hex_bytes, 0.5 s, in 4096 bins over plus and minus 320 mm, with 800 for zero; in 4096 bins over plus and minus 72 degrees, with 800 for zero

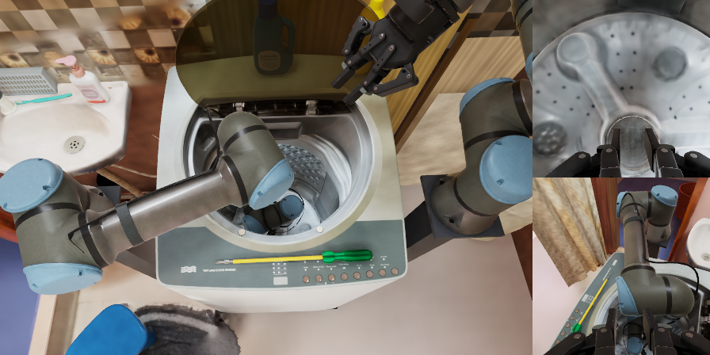R 117 462 355, -63 71 -32, -45 0 89, 31. L 3 1372 397, -20 98 10, 47 0 88, 28. Camera 824, -2 92 40, 100 2 0

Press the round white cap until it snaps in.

800800800800800800A2D80B8007D87FD80D7FF008
